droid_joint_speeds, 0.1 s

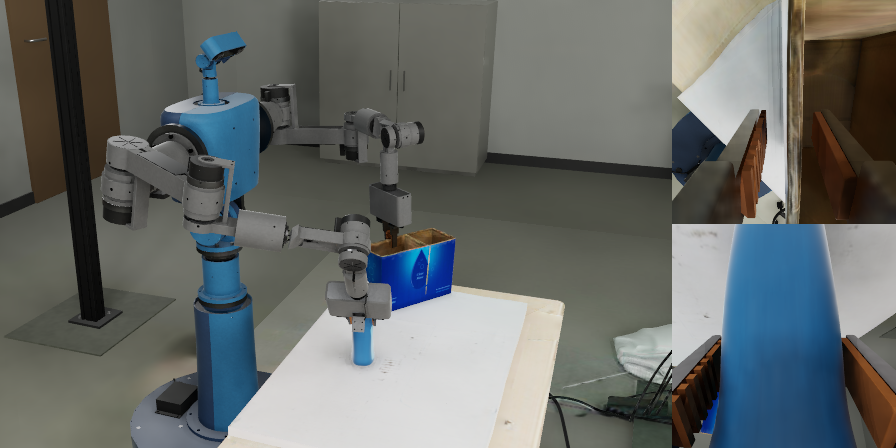R joints -11 70 -43 -54 -75 -88, 470 -200 108, -13 63 -77, -98 -20 0, 48. L joints -3 83 -55 91 -92 79, 427 180 157, 4 4 -100, 79 -61 0, 21. Camera 943 -1677 908, -32 88 -34, 94 34 0

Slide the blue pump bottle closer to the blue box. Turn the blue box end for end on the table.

[0.00, 0.00, 0.00, 0.00, 0.00, 0.00, 0.38, 0.12, -0.20, 0.50, -0.70, 0.04, 0.59, 0.71]
